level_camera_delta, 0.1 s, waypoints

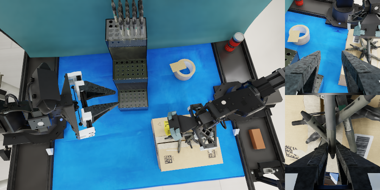R 202 608 35, 3 98 -22, -14 22 97, 9. L -76 378 106, 90 33 29, 33 -6 -94, 26. Camera 779, 0 96 29, 100 0 0

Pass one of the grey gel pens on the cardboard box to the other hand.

R495468505500500500491 L507512504499493501501
